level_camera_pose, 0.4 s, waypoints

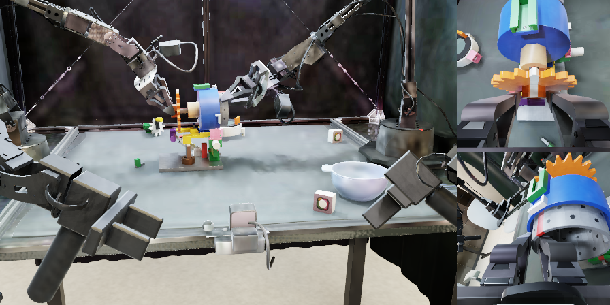R -6 198 1067, -77 32 -56, -18 72 67, 3. L -143 224 1076, 58 79 21, 14 16 -98, 30. Camera 369, 0 30 95, 100 0 0
R498550517423532444482572567003 L464556519558579521514516402030

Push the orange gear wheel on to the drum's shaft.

R498550517423532444482572567000 L466556519558579521514516402000
